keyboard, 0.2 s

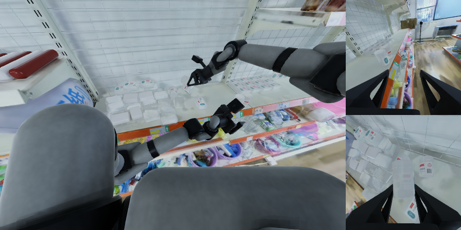R 106 322 547, -59 76 28, 69 30 65, 48. L 297 367 340, 91 17 38, 36 13 -92, 74. Base. Camera 434, 0 72 69, 100 -1 0

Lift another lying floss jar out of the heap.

R> d8 r15 w1 i1 e1 x18 B 0 0 -0.1
